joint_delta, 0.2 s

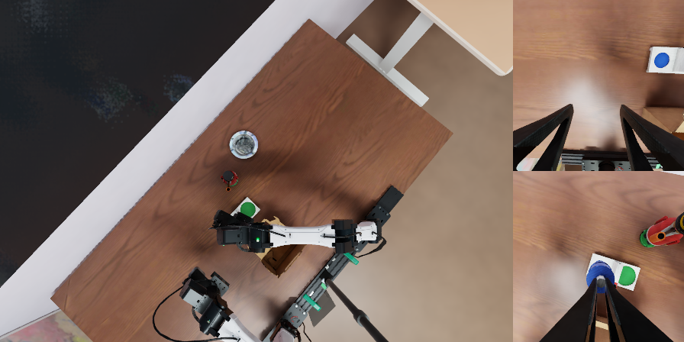R joints 43 127 119 -58 8 25, 409 87 163, 41 16 -90, 27 -96 -5, 12. L joints 5 89 78 -64 1 6, 328 284 183, 25 1 -97, -1 -100 -1, 61. Camera 358 -5 1345, 10 -9 -99, -75 -66 -1

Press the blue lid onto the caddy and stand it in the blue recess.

R510532493515511505489 L500500500500500500499
